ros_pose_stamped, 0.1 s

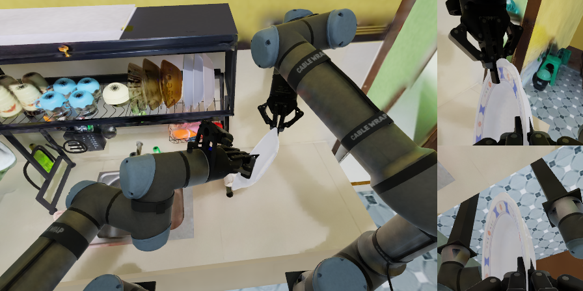R 343 -185 777, -52 17 -84, -41 -91 7, 5. L 252 -106 798, 43 -80 -41, -81 -54 21, 6. Camera -124 -4 1261, 67 -2 -74, -6 -100 -3
right_pose: {position: {x: 0.3432, y: -0.1847, z: 0.7772}, orientation: {x: -0.935, y: 0.212, z: 0.283, w: 0.027}}
right_gripper: {position: 0.0045}
left_pose: {position: {x: 0.2517, y: -0.1059, z: 0.7979}, orientation: {x: 0.767, y: -0.345, z: 0.427, w: 0.333}}
left_gripper: {position: 0.0058}

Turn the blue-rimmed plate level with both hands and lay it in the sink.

right_pose: {position: {x: 0.3335, y: -0.1849, z: 0.7758}, orientation: {x: -0.949, y: 0.190, z: 0.221, w: 0.119}}
right_gripper: {position: 0.0000}
left_pose: {position: {x: 0.2420, y: -0.1065, z: 0.7929}, orientation: {x: 0.752, y: -0.409, z: 0.458, w: 0.241}}
left_gripper: {position: 0.0003}
